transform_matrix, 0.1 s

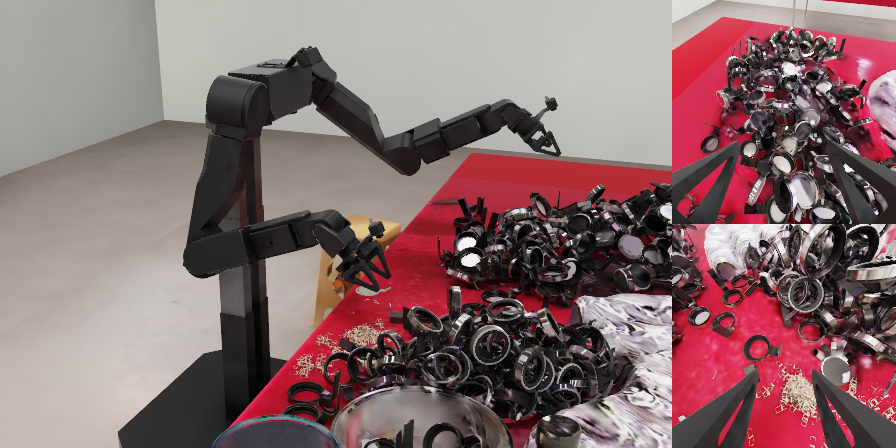R 492 -262 142, 75 -1 -66, -10 -99 -10, 60. L 776 416 312, 74 28 -62, 34 -94 -1, 99. Base. Camera 951 -1727 835, -34 88 -34, 93 36 0
right matrix: 0.652 -0.098 0.752 0.492 -0.137 -0.991 -0.011 -0.262 0.746 -0.096 -0.659 0.142; gripper: 0.060
left matrix: 0.582 0.342 0.738 0.776 0.202 -0.940 0.276 0.416 0.788 -0.011 -0.616 0.312; gripper: 0.099
base: 0.000 0.000 0.000

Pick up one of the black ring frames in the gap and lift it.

right matrix: 0.614 -0.245 0.750 0.501 -0.232 -0.965 -0.125 -0.255 0.754 -0.097 -0.650 0.120
left matrix: 0.582 0.342 0.738 0.776 0.203 -0.940 0.275 0.416 0.787 -0.011 -0.616 0.312; gripper: 0.100
base: 0.000 0.000 -0.001
